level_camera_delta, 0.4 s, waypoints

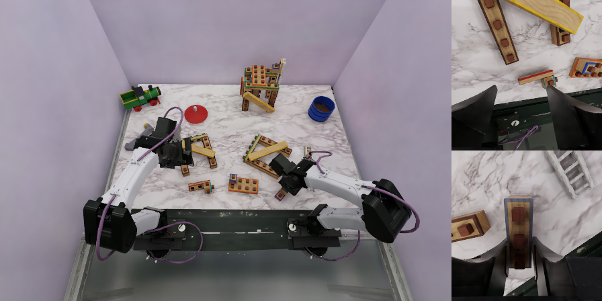R 289 903 332, 31 88 36, 73 2 -68, 32. L -153 810 386, 22 91 36, 97 -25 4, 77. Camera 939, 2 87 48, 100 -2 0

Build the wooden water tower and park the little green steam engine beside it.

R506499498500500497534 L500500500500500500500
